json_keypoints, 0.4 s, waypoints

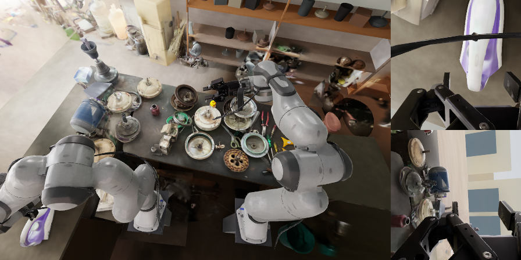R 483 36 473, -17 96 -21, 9 23 97, 56. L -150 868 178, -34 25 -91, 4 -96 -28, 71. Camera -139 45 1180, 50 3 -87, 9 -100 2
{"right": {"points": [502.8, -79.3, 498.1, 479.5, 27.8, 436.2, 486.5, 45.0, 510.1]}, "left": {"points": [-108.9, 837.8, 287.3, -147.8, 823.6, 165.7, -151.8, 911.4, 191.1]}}

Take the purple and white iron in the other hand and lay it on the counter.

{"right": {"points": [503.1, -79.1, 498.3, 479.7, 28.0, 436.7, 486.6, 45.1, 509.7]}, "left": {"points": [-108.6, 834.1, 334.5, -146.5, 811.1, 210.8, -151.5, 914.4, 239.7]}}
